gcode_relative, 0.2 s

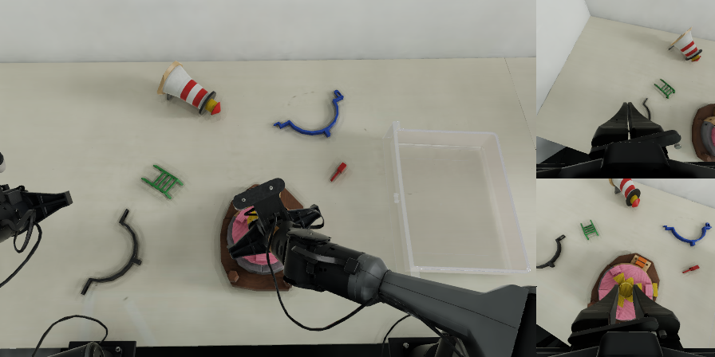R 241 -6 140, 50 25 -83, 44 -90 -1, 22. L 246 369 234, 53 17 -83, 28 -96 -2, 0. Camera 9 -10 834, 42 -1 -91, -1 -100 0

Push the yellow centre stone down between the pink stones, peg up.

T1 G91 G1 X-0.1 Y0.4 Z-0.5 A0.0 B0.0 C0.0 S9.3
